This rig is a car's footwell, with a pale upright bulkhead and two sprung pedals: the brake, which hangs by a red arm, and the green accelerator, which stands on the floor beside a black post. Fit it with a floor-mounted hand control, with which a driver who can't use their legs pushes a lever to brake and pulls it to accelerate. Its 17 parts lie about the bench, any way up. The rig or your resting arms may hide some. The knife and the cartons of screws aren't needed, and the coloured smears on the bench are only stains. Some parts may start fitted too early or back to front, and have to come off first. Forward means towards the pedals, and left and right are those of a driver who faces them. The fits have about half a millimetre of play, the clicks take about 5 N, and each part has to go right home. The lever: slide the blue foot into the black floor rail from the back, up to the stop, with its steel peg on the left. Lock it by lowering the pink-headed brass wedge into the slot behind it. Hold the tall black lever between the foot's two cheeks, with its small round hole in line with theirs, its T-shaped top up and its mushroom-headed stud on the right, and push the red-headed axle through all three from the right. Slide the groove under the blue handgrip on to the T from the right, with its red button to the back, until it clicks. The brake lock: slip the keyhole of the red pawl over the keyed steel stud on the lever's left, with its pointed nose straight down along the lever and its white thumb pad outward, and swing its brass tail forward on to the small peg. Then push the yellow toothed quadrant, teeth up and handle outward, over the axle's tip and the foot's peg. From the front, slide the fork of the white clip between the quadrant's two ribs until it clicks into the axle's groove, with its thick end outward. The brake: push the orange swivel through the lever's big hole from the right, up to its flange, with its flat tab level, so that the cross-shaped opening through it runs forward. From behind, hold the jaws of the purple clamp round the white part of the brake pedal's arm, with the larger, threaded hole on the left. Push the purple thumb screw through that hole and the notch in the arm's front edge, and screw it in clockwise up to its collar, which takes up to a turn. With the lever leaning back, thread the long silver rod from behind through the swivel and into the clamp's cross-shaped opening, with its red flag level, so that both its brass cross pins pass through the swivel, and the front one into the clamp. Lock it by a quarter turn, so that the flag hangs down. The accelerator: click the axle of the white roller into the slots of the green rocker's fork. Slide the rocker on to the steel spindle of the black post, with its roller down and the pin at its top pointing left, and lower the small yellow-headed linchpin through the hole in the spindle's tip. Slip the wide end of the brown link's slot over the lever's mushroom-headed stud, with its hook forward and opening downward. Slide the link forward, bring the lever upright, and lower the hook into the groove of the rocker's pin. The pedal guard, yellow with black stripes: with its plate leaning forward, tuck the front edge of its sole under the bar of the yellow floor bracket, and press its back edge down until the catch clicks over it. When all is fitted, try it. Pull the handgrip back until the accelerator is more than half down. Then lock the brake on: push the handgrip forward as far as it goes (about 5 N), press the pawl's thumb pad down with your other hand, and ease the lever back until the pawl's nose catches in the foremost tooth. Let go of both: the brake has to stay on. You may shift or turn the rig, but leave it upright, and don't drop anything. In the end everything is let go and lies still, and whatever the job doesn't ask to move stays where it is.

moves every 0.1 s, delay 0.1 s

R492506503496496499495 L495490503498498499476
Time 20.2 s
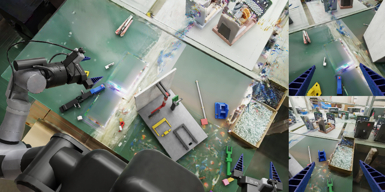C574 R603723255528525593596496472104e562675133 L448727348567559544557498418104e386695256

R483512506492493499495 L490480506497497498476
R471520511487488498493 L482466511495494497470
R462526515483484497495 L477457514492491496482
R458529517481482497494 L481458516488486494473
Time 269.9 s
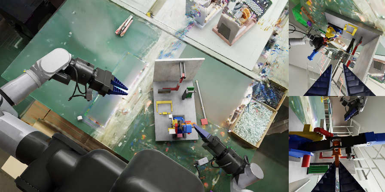C574 R549743289426498567500400496008e578706190 L481726319581552472498550587027e386673287

R494501499
R494500498
R495500499
R495501499
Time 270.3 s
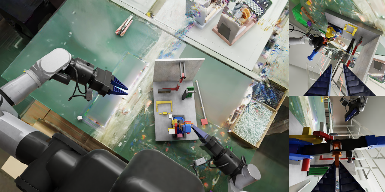C574 R547743289427498568500400497008e578706189 L481726319581552472498550587027e386673287

R496501499
R497501499
R497501498
R497501498
R497501498
R497501499
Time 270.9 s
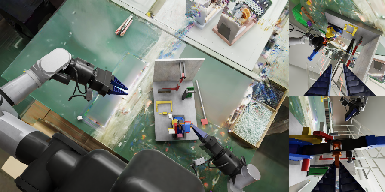C574 R547743289427498569500400497008e578706188 L481726319581552472498550587027e386673287

R497501499
hold
hold
hold
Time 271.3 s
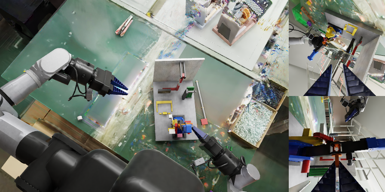C574 R546743289427498568500400497008e578706188 L481726319581552472498550587027e386673287

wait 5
R500500500500500500514
R501500500500500500513
R501500500500500500510
hold
hold
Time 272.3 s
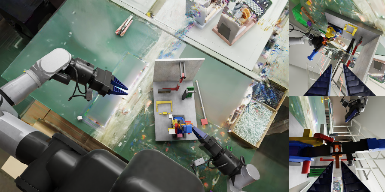C574 R546743289427498568500400497019e578706188 L481726319581552472498550587027e386673287

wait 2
R503500498
R506500495
R510500493
R512501491
R515501488
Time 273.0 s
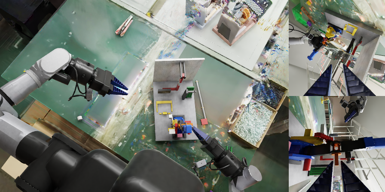C574 R548743286426498568500400497020e579705187 L481726319581552472498550587027e386673287

R518501485
R511494482503497497512
R502487479506493495512
R497480469511487493516
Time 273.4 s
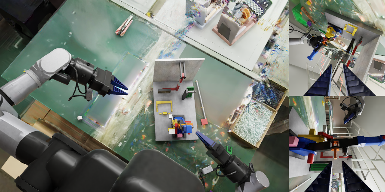C574 R552740279423498564497400493030e582702185 L481726319581552472498550587027e386673287

R497476461515483491510
R501477461516482490514
R502479462517481489510
R504483464517481489512
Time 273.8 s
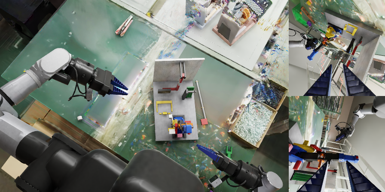C574 R550731262408498539488406467048e586697186 L481726319581552472498550587027e386673287

R504485465517481489508
R505488467516481489500
R506489468516481489500
R507491470517480489500
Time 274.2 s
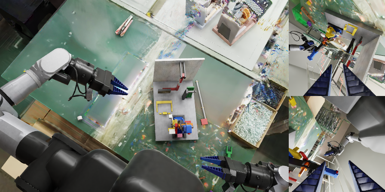C574 R552726247401508512487420442056e592691190 L481726319581552472498550587027e386673287

R507494471517480489500
R508497473517480489500
R509499473516480489500
R510501475516480490500
